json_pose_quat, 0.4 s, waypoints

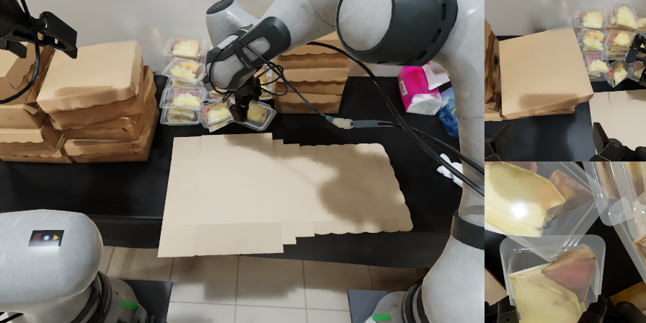R 576 21 39, 0 -19 -98, 89 -44 9, 64. L 353 367 412, 50 1 -87, 0 -100 -1, 89. Camera -101 -5 724, 59 5 -81, 5 -100 -3
{"right": {"position": [0.576, 0.021, 0.039], "rotation": [0.082, 0.848, 0.520, -0.051], "gripper": 0.064}, "left": {"position": [0.353, 0.367, 0.412], "rotation": [0.007, -0.967, 0.002, -0.256], "gripper": 0.089}}

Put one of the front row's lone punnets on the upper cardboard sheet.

{"right": {"position": [0.413, 0.045, 0.067], "rotation": [0.088, 0.707, 0.701, -0.029], "gripper": 0.023}}
